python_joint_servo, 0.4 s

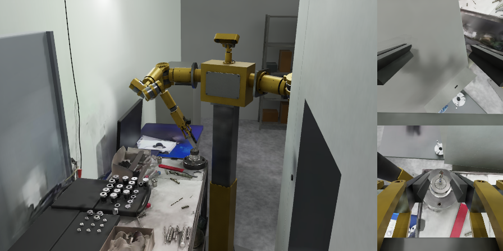R joints -16 84 52 -47 70 101 -67, 422 2 134, -20 45 -87, 92 40 0, 37. L joints 21 -85 -56 -111 25 -79 -128, 201 544 423, 76 -2 -64, -37 -84 -40, 91. Camera 1944 778 865, -83 -44 -34, -47 88 0
right.servo_j([-0.276, 1.464, 0.900, -0.812, 1.217, 1.763, -1.165])
right.gripper.move(0.037)
left.servo_j([0.366, -1.488, -0.983, -1.931, 0.431, -1.372, -2.235])
left.gripper.move(0.091)

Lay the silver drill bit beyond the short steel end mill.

right.servo_j([-0.321, 1.409, 0.939, -0.841, 1.271, 1.753, -1.191])
right.gripper.move(0.030)
